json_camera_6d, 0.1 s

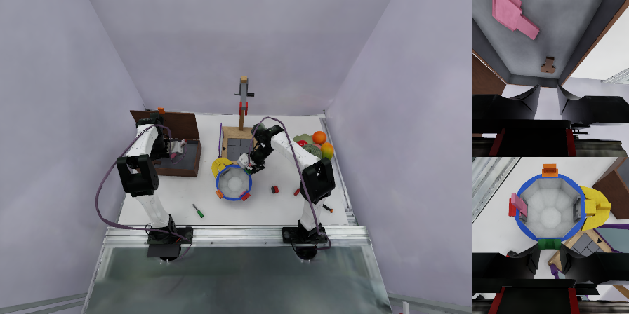R 61 58 927, -57 66 49, -63 -73 25, 44. L -414 -8 978, -20 49 85, 12 87 -47, 41. Camera 973, 2 -50 -87
{"right": {"position": [0.061, 0.058, 0.927], "rotation": [-0.527, 0.168, -0.833, -0.632, -0.733, 0.252], "gripper": 0.044}, "left": {"position": [-0.414, -0.008, 0.978], "rotation": [0.973, -0.005, 0.231, 0.117, 0.874, -0.471], "gripper": 0.041}}

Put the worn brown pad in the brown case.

{"right": {"position": [0.076, 0.080, 0.926], "rotation": [-0.591, 0.125, -0.797, -0.641, -0.673, 0.369], "gripper": 0.000}, "left": {"position": [-0.401, -0.026, 0.958], "rotation": [0.969, -0.225, 0.105, 0.248, 0.903, -0.351], "gripper": 0.042}}
